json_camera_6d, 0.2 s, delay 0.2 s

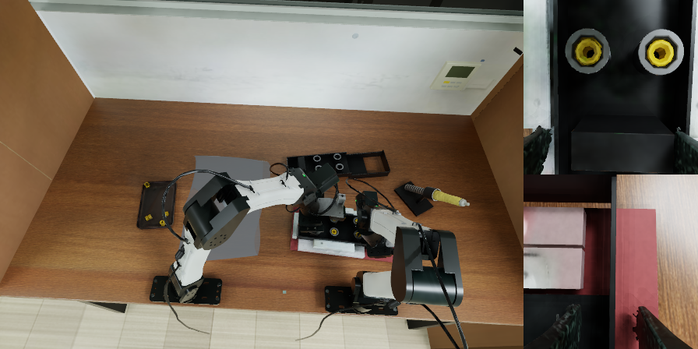R 386 232 917, 54 49 68, -12 85 -52, 34. L 172 140 913, 36 52 78, -12 85 -51, 79. Camera 925, 2 -52 -85
{"right": {"position": [0.386, 0.232, 0.917], "rotation": [0.831, -0.203, -0.518, -0.117, 0.846, -0.520], "gripper": 0.034}, "left": {"position": [0.172, 0.140, 0.913], "rotation": [0.924, -0.096, -0.369, -0.116, 0.852, -0.511], "gripper": 0.079}}

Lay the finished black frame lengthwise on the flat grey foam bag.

{"right": {"position": [0.387, 0.234, 0.918], "rotation": [0.836, -0.207, -0.508, -0.118, 0.836, -0.535], "gripper": 0.000}, "left": {"position": [0.166, 0.151, 0.917], "rotation": [0.932, -0.093, -0.352, -0.118, 0.838, -0.533], "gripper": 0.017}}
